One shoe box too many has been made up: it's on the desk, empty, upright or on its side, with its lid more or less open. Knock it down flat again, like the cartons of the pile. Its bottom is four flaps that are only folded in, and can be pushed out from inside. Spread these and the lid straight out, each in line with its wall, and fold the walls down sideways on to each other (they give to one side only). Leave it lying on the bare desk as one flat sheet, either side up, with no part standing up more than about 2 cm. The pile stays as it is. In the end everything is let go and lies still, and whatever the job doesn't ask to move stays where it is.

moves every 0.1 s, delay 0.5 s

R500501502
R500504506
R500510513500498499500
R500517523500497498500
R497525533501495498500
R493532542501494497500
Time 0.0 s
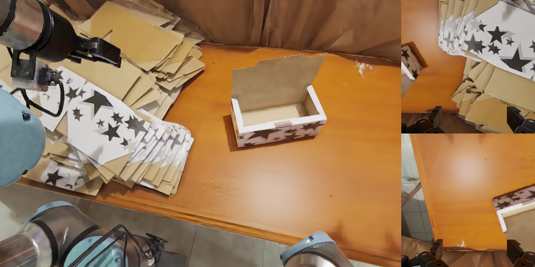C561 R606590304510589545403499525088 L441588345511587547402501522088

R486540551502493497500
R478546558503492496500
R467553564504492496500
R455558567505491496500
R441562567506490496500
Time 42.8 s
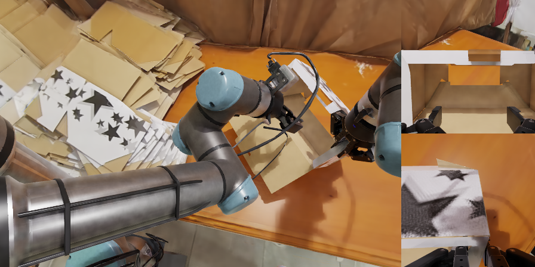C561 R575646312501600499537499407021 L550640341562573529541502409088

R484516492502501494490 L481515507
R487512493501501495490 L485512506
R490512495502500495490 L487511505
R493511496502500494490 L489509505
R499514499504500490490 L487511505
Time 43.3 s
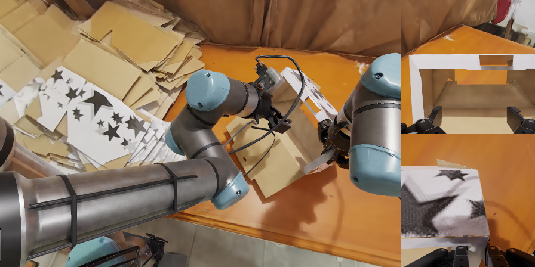C561 R570651309508600500536498407021 L545644344562573529540502408088

R504517501505500487490 L485512506
R507519502506500484490 L483513507
R508518503506500486490 L485512506
R508519503506500485490 L484513506
R508519503507500484490 L484513506
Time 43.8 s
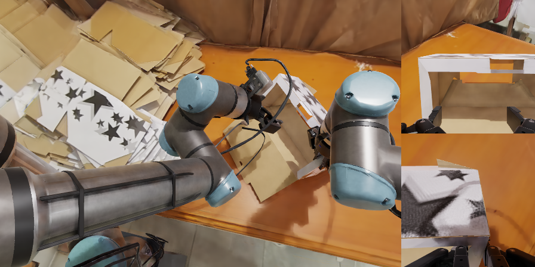C561 R567655307514599502536497407021 L540647346563572529540502408088

R508521503507500483490 L483514507500501499500
R507518502506500485490 L485512506
R507519502506500485490 L484513506
R506520502506500485490 L484513506
R506521502507500484490 L483514507
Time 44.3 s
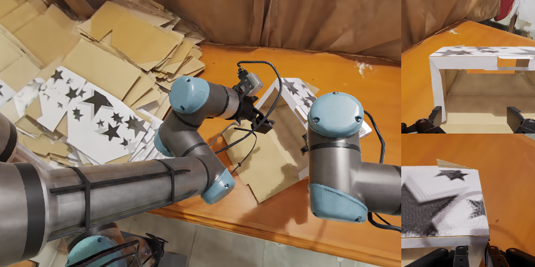C561 R568660308528596508535498406021 L536651348563572529540502408088

R505519501506500486490 L485512506
R504520501506500486490 L484512506
R504520500506500486490 L484513506
R503521500506500486490 L483513507
R503521500506500486490 L483513507
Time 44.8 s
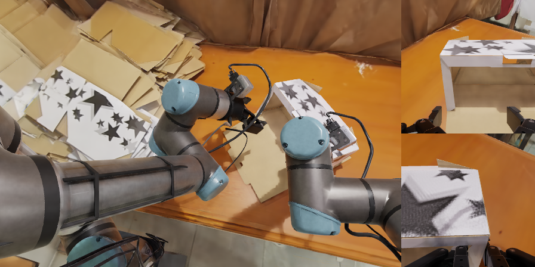C561 R571666309543589514535498406021 L531655350564572529540501408088

R502519500505500488490 L485512506
R502515499504500491490 L488509505
R501511499503500494490 L491507503
R501507499502500496490 L492507503499500499500
R500500500500500500490 L500500500500500500500
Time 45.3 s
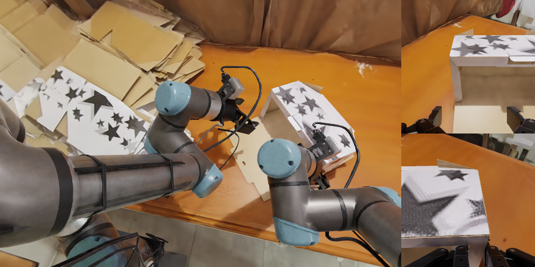C561 R572672310556580520535499406021 L526658352564571528539501408088

L500500500
R500499500
hold
hold
hold
